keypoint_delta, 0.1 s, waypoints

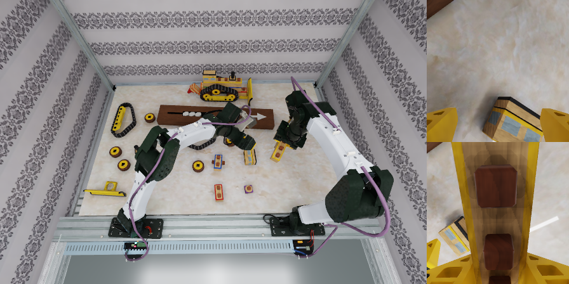R 264 695 391, -4 98 17, 87 12 -48, 31. L 139 778 442, 71 71 2, 46 -44 -77, 66. Camera 848, -1 87 49, 100 1 0

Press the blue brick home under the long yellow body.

R500482499527499506473493536 L497463479484525516461522488
